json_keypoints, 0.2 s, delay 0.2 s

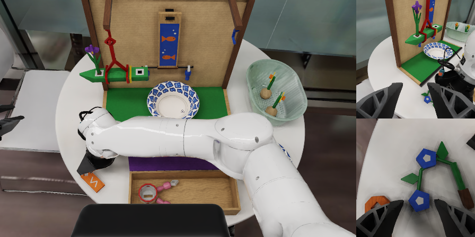R 381 164 16, 26 23 -94, 67 -74 0, 37. L 387 312 271, 63 -61 -47, -69 -72 0, 30. Camera 3 -3 847, 53 -8 -84, -6 -100 6
{"right": {"points": [349.9, 136.5, 128.6, 361.7, 185.7, 16.1, 400.2, 143.3, 16.1]}, "left": {"points": [310.8, 386.0, 327.1, 369.6, 294.4, 270.7, 404.3, 330.5, 270.5]}}

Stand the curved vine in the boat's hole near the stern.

{"right": {"points": [350.5, 137.2, 125.9, 374.8, 172.6, 13.4, 388.2, 157.8, 13.4]}, "left": {"points": [310.8, 385.9, 327.2, 369.5, 294.2, 270.9, 404.4, 330.6, 270.6]}}
